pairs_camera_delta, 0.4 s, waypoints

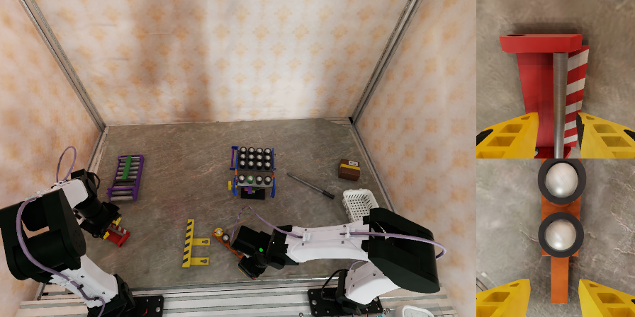R 39 317 786, -25 46 85, 62 -60 51, 39. L -424 231 841, -1 62 78, 43 -70 57, 32. Camera 833, 2 -62 -78

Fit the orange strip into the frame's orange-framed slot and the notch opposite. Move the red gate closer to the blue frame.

R: position x=+4 y=+5 z=+8 rotation rx=-0.8 ry=+1.4 rz=-0.6 grip=-1 | L: position x=-1 y=+2 z=+6 rotation rx=+0.6 ry=+0.1 rz=+0.2 grip=-1
